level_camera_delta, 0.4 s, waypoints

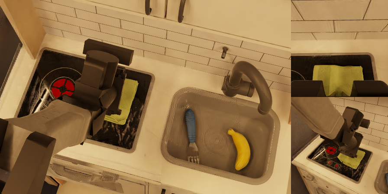R -78 889 340, 17 76 62, 96 1 -28, 10. Camera 915, 0 93 36, 100 0 0

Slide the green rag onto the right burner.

R499494488493498501499
